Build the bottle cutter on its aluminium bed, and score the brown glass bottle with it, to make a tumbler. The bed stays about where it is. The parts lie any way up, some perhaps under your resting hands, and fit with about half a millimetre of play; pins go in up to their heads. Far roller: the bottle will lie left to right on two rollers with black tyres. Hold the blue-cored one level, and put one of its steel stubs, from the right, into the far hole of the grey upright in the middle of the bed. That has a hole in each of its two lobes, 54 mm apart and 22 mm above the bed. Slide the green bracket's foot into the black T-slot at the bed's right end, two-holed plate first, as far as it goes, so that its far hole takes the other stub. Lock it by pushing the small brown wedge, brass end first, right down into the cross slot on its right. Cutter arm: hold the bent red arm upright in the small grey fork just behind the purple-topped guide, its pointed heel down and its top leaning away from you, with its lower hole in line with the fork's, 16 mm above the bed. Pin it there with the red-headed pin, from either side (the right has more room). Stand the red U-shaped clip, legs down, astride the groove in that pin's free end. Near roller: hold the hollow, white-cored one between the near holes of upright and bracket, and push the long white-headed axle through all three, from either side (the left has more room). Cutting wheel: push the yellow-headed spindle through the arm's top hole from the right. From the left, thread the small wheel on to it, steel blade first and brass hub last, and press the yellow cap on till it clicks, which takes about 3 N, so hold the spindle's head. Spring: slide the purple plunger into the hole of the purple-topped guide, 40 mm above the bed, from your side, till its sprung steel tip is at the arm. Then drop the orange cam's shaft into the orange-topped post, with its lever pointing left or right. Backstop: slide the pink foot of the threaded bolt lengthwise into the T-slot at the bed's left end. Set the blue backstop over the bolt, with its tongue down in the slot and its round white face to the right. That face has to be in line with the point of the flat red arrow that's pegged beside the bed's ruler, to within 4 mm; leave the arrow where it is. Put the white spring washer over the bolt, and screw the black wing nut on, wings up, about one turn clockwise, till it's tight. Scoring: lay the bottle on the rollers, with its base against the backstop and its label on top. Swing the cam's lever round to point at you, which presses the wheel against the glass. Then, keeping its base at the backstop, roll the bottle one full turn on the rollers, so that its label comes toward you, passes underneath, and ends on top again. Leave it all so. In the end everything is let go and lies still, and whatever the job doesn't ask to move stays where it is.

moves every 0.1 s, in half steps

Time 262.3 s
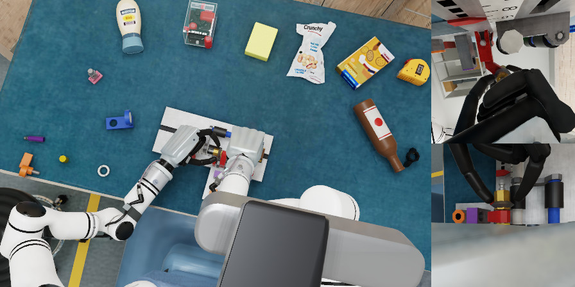C579 R517758290460591485526527593015e552664253 L505757294596517479524487596026e409703247

L490446500
L446454506501498512511
L403480507500494527511
L377502508499488541507
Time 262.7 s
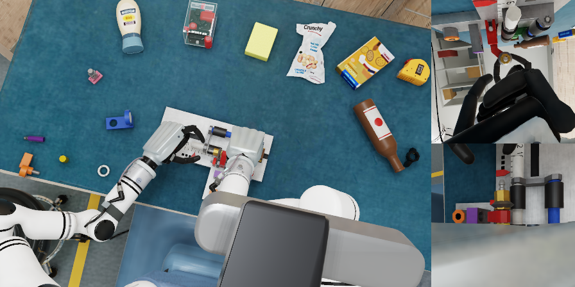C579 R517758290460591485526527593015e552664253 L491750294593532482523489597032e398692248

L382506503498488549500
L382508503498486556500
L384508503499484560500
L386508502499484564500
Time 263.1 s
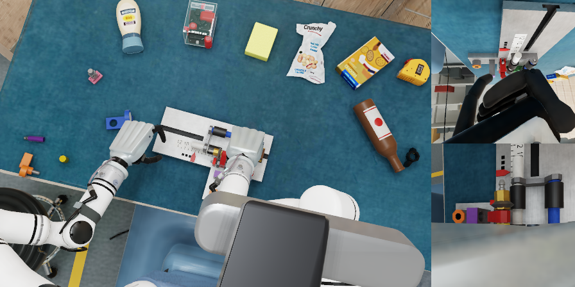C579 R517758290460591485526527593015e552664253 L467753295572569490517497598033e392679250

L388506504500484566500
L388506504500484567500
L390508503500484567500
L390510503502482567500
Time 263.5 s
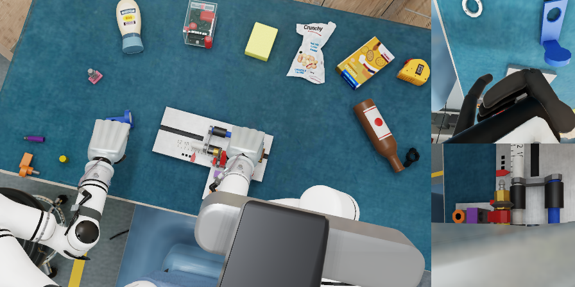C579 R517758290460591485526527593015e552664253 L443755296530595496507502600033e397676256

L390510503502484567500
L388514504501484563500
L388516504503486561500
L402536503503488553500
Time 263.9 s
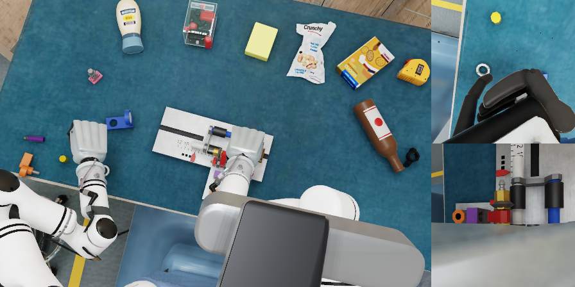C579 R517758290460591485526527593015e552664253 L420758296486599498495501600033e405683260

L421554503501490543500
L453560502500494529500
L480556500500496518500
L496532499500500510500
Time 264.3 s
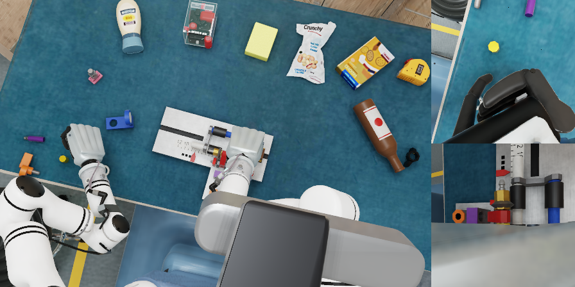C579 R517758290460591485526527593015e552664253 L411769297467594497491500600033e411693259

L500510498
hold
hold
hold
L480498494
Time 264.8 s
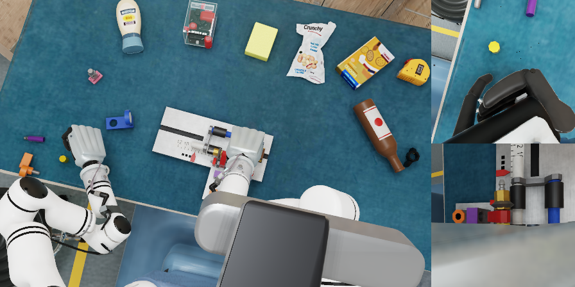C579 R517758290460591485526527593015e552664253 L411769296466594498492499600033e411693258

L460496484
L446498477
L452500478
L461500482
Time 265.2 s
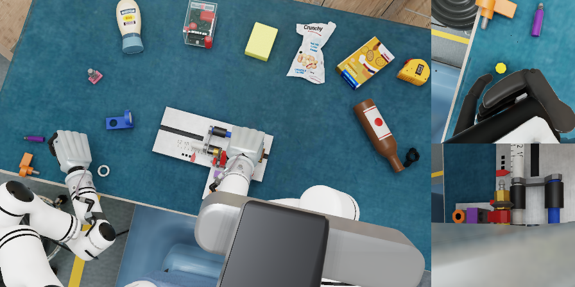C579 R517758290460591485526527593015e552664253 L402769292466594498491499600033e406692256

L477510489
L489520494
L495522497
L497518497
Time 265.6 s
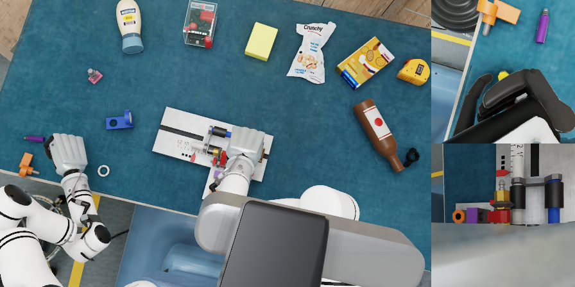C579 R517758290460591485526527593015e552664253 L399772291466594498491499600033e405693254

L500516498
L500516498
L500516500
L500516500
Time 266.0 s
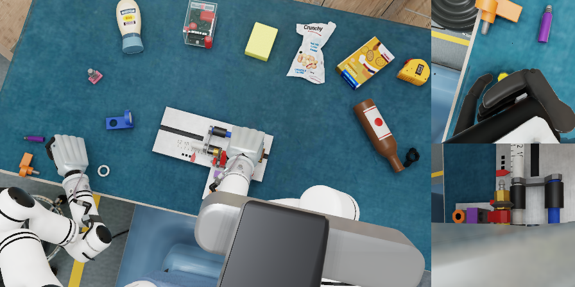C579 R517758290460591485526527593015e552664253 L399775291466594498492499600033e406694253

L502510500
L502504498500500498465
L500502498500498498465
L500502498500498500487
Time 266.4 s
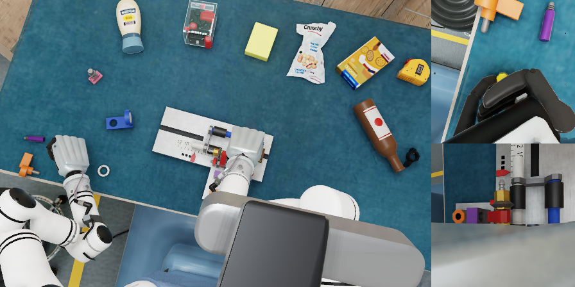C579 R517758290460591485526527593015e552664253 L399776291466594498491499600017e406695253

L500500500500500500487
L500500500500500500487
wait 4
L500472500
L500446500
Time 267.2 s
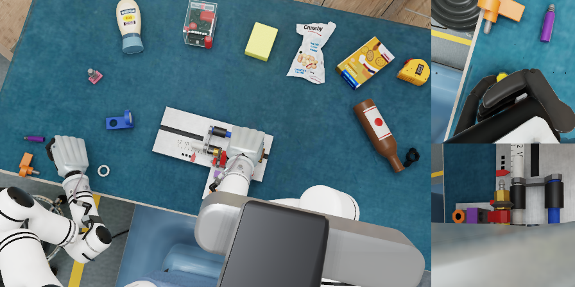C579 R517758290460591485526527593015e552664253 L399773291466594497491500600017e404692254

L511414506499502488490
L524398505498504474490
L555410509498506464490
L584436509497508458490
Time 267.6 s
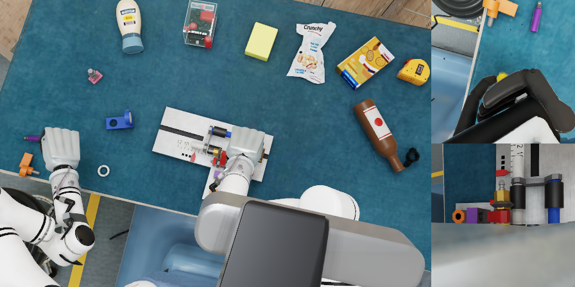C579 R517758290460591485526527593015e552664253 L407756292485599496494503600017e397676257

L607472512495510450490
L608494516497510447490
L613500512496512444490
L610498509494512442490
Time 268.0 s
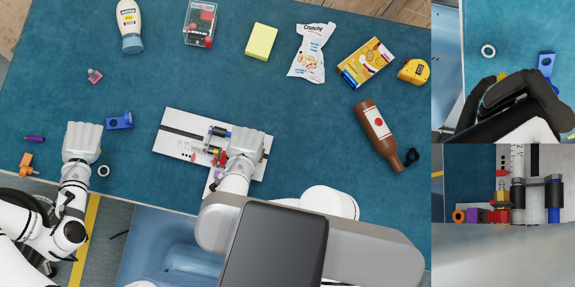C579 R517758290460591485526527593015e552664253 L429754294525597493503506600017e394666256

L611492503494512442490
L613488500496512442490
L611492503496512442490
L608496505496512444490
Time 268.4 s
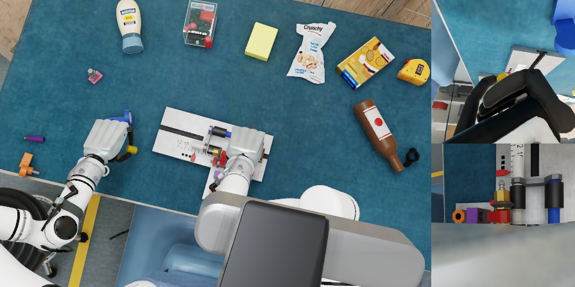C579 R517758290460591485526527593015e552664253 L453752295563577487513506599017e390665252

L608500507496512446490
L612500507497512447490
L612502507496512454490
L613502504497510456490
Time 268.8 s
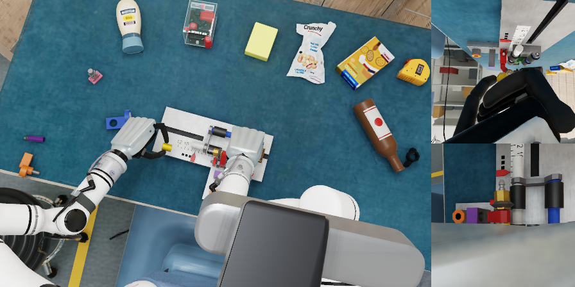C579 R517758290460591485526527593015e552664253 L475752296585548480521503598017e392677250

L605504504498508464490
L599508503500506473490
L566520504501504485490
L539530500
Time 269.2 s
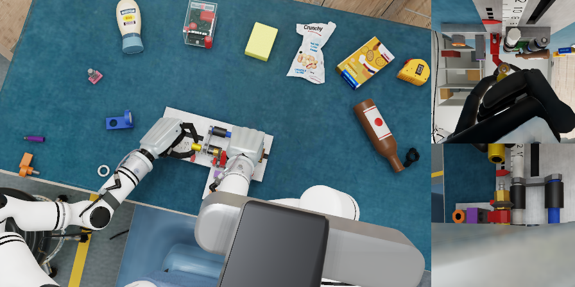C579 R517758290460591485526527593015e552664253 L491755297591534477525500597017e398689251

L518522500
L521506493
L514500497
L506498499
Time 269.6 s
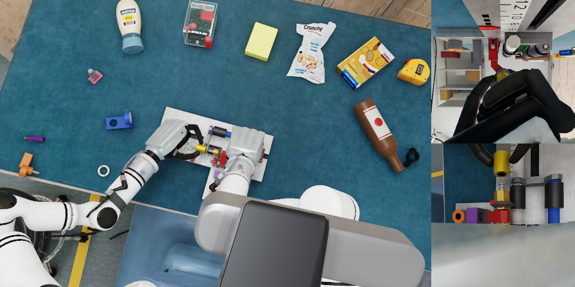C579 R517758290460591485526527593015e552664253 L494757296591534476525500597017e401692251

hold
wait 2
L502500500500498500490
L504500499500496500490
L508500498
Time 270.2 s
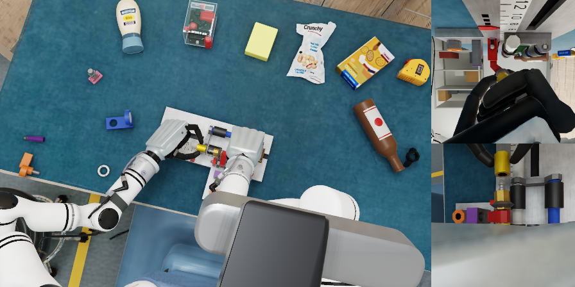C579 R517758290460591485526527593015e552664253 L495758297591534478524500597017e401693251

L510500498
L510498498
L510498498
L510498498
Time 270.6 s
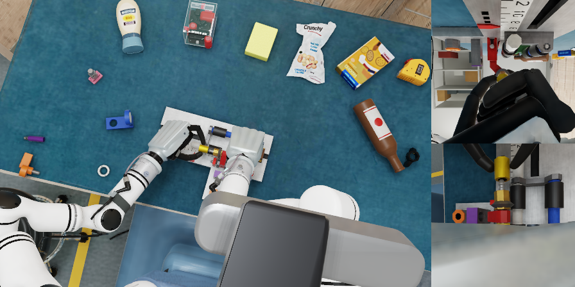C579 R517758290460591485526527593015e552664253 L496758296591534478523500597017e402693251

L510498498
L508498498
L508498498
L506498499
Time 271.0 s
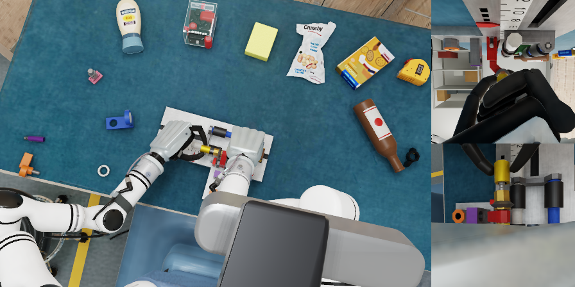C579 R517758290460591485526527593015e552664253 L497758296591534478523500597017e403694251

L506498499
hold
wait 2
L506500499
L508500498
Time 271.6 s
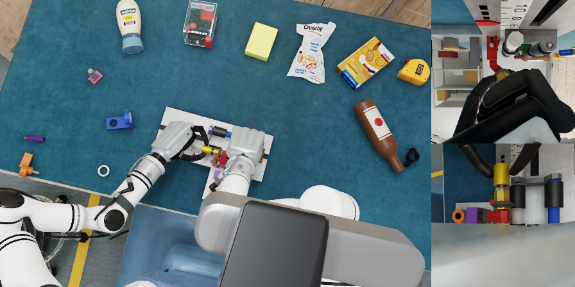C579 R517758290460591485526527593015e552664253 L498757296591534478523500597017e404694252

L508500498
L508500498
L510500498
L511498496
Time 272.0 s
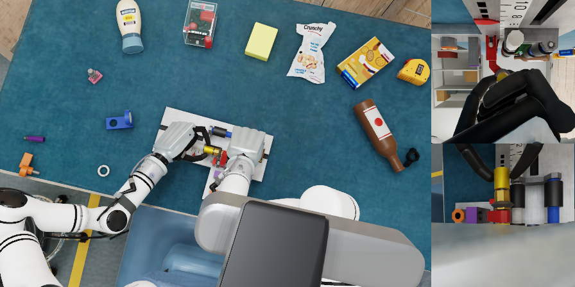C579 R517758290460591485526527593015e552664253 L499758295591534478523500597017e405695252

L511498496
L510500498
L508500498
L500500500
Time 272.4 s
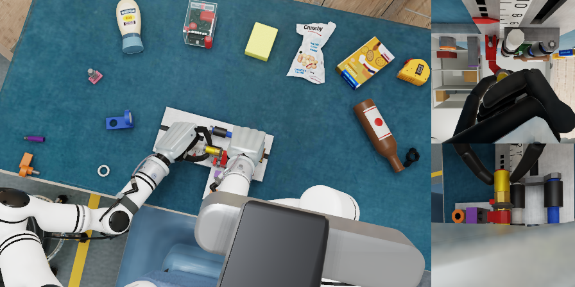C579 R517758291461591485526526593015e552664253 L500758295592534479523500597017e405696252

hold
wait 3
R500500500
R500498500
R502498500500500500519 L500500500500498500519
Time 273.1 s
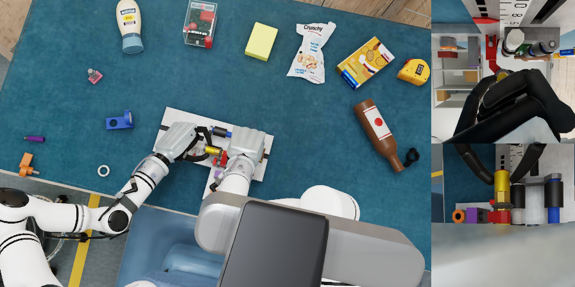C579 R517758290460591485526527593015e552664253 L500758295591534478523500597017e405695252

R500500500500500500519 L500500500500498500519
R500500502500500500514 L500500500500498500515
R506500501502500498505 L498502502500500500505
R507500503
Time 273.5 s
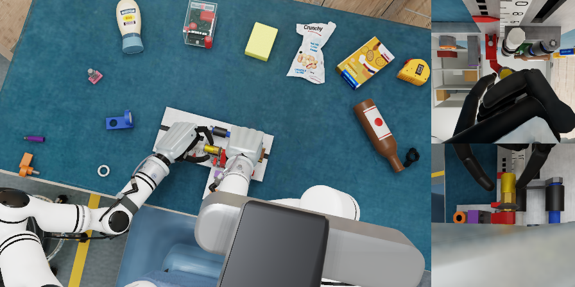C579 R516758291460590485525526593025e552663253 L501757295592534478523500597026e405696252

R508500500
R508502500
R508502500
R508502500
R508502500
R508502500
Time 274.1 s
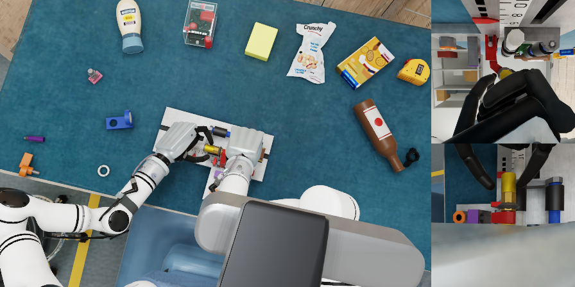C579 R516758290460591485525526593025e552663253 L500758295592534478523500597026e405695252

R506502501
R504500501
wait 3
R513474503 L496472499
R524446507 L494446499
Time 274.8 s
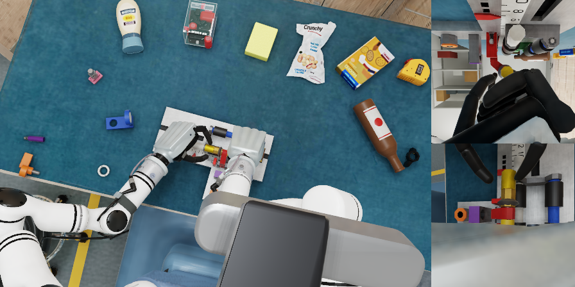C579 R518755290461591485525526593025e554661253 L499755295591534478523500597026e403693252

R532410507502502502500 L453452508502498510500
R533392501505502503500 L411478513502498520500
R557402490509500504500 L383500519505496532500
R579422479510500506500 L386508514504498538500
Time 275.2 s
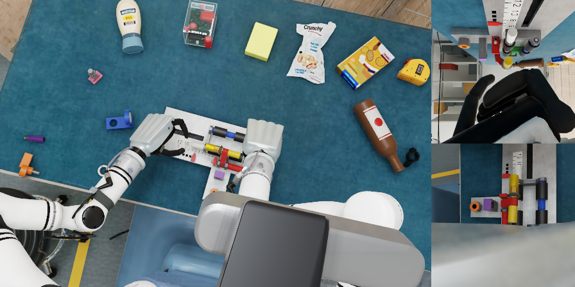C579 R527737289459590488525523594025e566648250 L482750298584550481522500598026e396680253

R603456467509502504500 L388508512505496542500
R609476466511502506500 L388508514506496546500
R619502481509502504500 L390508513507496550500
R619514503510502506500 L388508514507496554500
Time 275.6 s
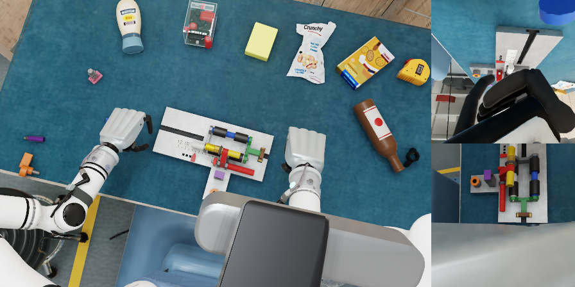C579 R548733286455589496525517595025e587643239 L458752302562577486519502598026e393666255

R627518501511502506500 L390508513507496554500
R640520486510502506500 L391508515508496556500
R640512458510502506500 L390508513508494556500
R640502439509504504500 L390508513508494556500
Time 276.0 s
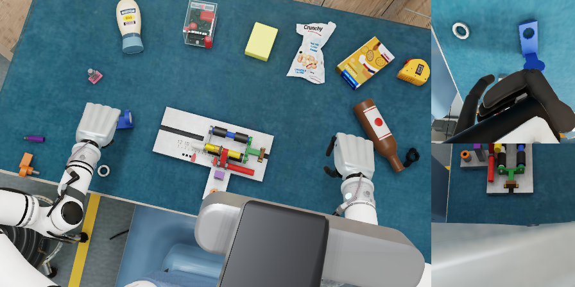C579 R574735283450586504525510596025e605642217 L435754305526596493515503599026e396661259

R617490424509502504500 L390508513508496556500
R601482417509502504500 L391510515508496556500
R599486429509500502500 L391512515507496554500
R609494444506500501500 L390512513509496551500
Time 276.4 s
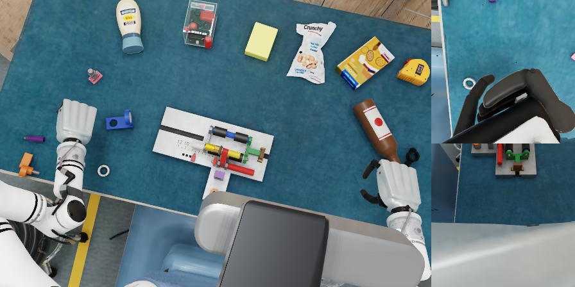C579 R593732269444582512525504597025e611637191 L412755309486599500511502599026e400665262

R613500455505502497500 L392518513508496547500
R612504460505500495500 L392528513505496544500
R590504470 L414550508504496536500
R571506477501500496500 L435570504505498532500
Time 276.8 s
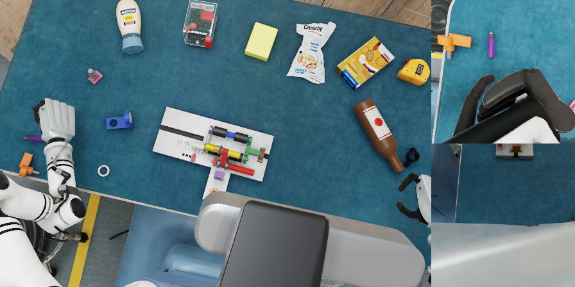C579 R612732263444582515526500597025e610637181 L392762312458591504508500600026e402676261

R534502489 L467570499503500522500
R513502493 L485560497501500514500
L496532499499500506500
L499514496
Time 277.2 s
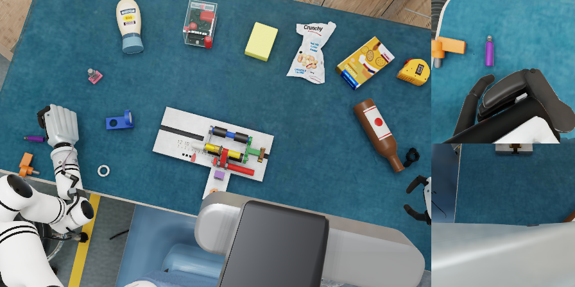C579 R615732262445582515526500597025e610637180 L389771312450587504508499600026e406688259

hold
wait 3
L485500489
L471498478
L463500471500502500500
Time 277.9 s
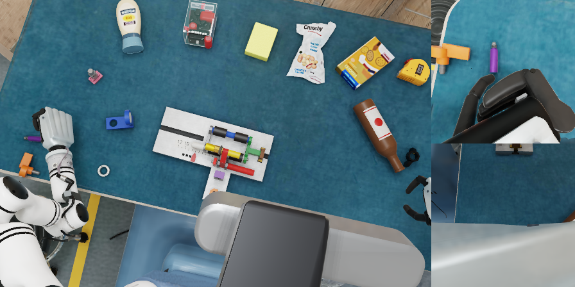C579 R615732262445582515526500597025e610637180 L385771309450587504508499600026e404687258

L470500476
L477500480
L483500487
L490502492
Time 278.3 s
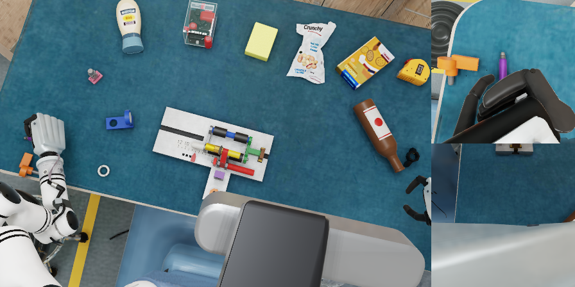C579 R615732262445582515526500597025e610637180 L381771306450587505509500600026e402687255

L497508497
L500512498
L501518496
L501518496
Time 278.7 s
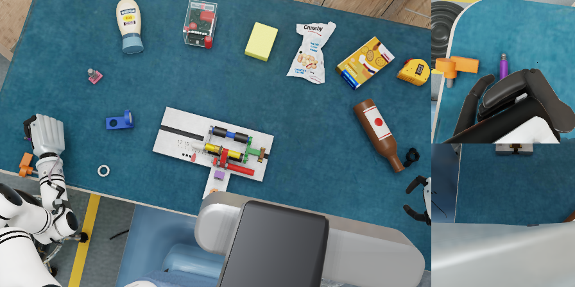C579 R615732262445582515526500597025e610637180 L380773306450586505509499600026e402688254

L502518498
L502512498
L502506498
L503502497
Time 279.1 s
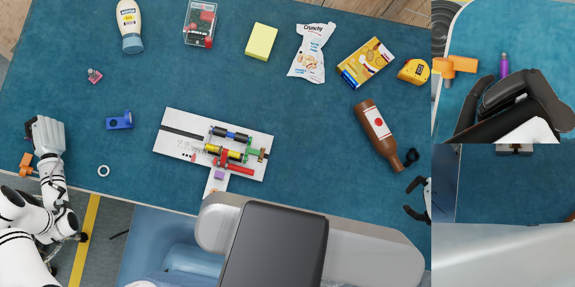C579 R615732262445582515526500597025e610637180 L380775306450586505509499600026e402690254

L503502497
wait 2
L502508500
L502514500
L500512500
L500512500
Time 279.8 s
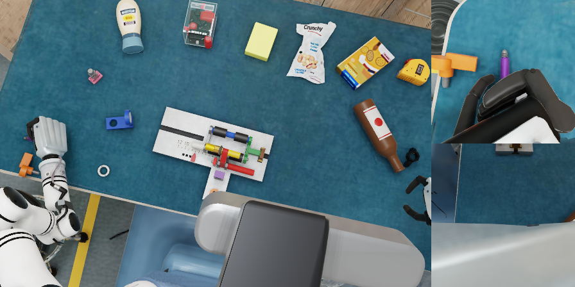C579 R615732262445582515526500597025e610637180 L380777306450587505509499600026e403692253

L500512500
L500512498
L500506500
hold
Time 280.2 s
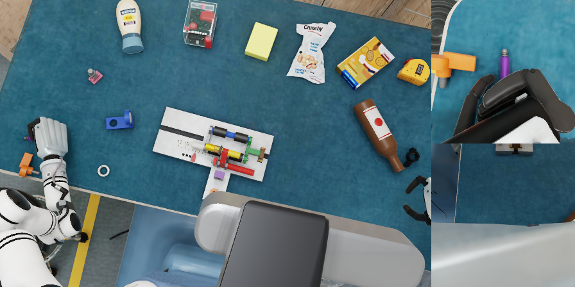C579 R615732262445582515526500597025e610637180 L380778306450587505509499600026e403693253

hold
hold
L500500500
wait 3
L500500500500500500471
L500500500500500500471
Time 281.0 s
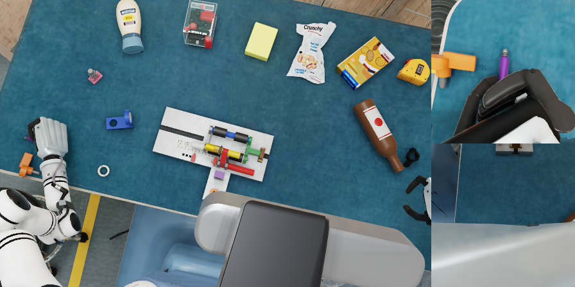C579 R615732262445582515526500597025e610637180 L380778305450587505509499600012e403693252

L500500500500500500491
L500500500500500500491
L500500500500500500491
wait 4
Le479502478
Le462506455
